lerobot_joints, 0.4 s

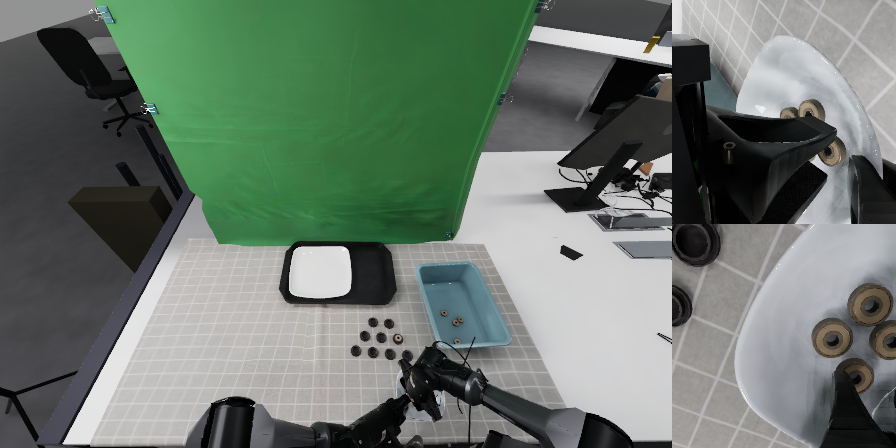R joints 46 76 -41 0 60 111, 132 -158 86, -3 -1 -100, -90 -43 3, 29. L joints -88 101 -50 95 22 -26, 106 -123 83, 40 -63 -66, -37 55 -75, 3. Camera -48 33 923, 69 1 -72, 0 -100 -2
{"right_j1.pos": 45.7, "right_j2.pos": 75.8, "right_j3.pos": -40.7, "right_j4.pos": 0.2, "right_j5.pos": 60.2, "right_j6.pos": 111.3, "right_grip.pos": 29, "left_j1.pos": -87.8, "left_j2.pos": 101.3, "left_j3.pos": -50.2, "left_j4.pos": 95.5, "left_j5.pos": 21.6, "left_j6.pos": -26.0, "left_grip.pos": 3}

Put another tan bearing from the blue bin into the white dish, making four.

{"right_j1.pos": 48.9, "right_j2.pos": 74.9, "right_j3.pos": -44.2, "right_j4.pos": -10.4, "right_j5.pos": 68.5, "right_j6.pos": 118.2, "right_grip.pos": 28, "left_j1.pos": -87.8, "left_j2.pos": 101.3, "left_j3.pos": -50.2, "left_j4.pos": 95.5, "left_j5.pos": 21.6, "left_j6.pos": -26.0, "left_grip.pos": 0}
